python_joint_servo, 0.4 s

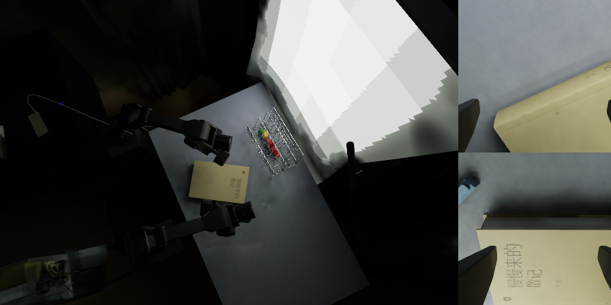R joints -7 92 67 -57 -16 116, 314 -242 94, 16 25 -95, -85 53 0, 69. L joints -37 122 107 -72 2 -69, 335 -10 84, 1 -5 -100, 53 -85 5, 85. Camera 293 -323 1193, 11 24 -96, 91 -42 -1
right.servo_j([-0.128, 1.610, 1.178, -1.002, -0.275, 2.018])
right.gripper.move(0.069)
left.servo_j([-0.642, 2.136, 1.862, -1.253, 0.031, -1.201])
left.gripper.move(0.085)

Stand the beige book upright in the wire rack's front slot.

left.servo_j([-0.627, 2.156, 1.889, -1.221, 0.073, -0.828])
left.gripper.move(0.086)
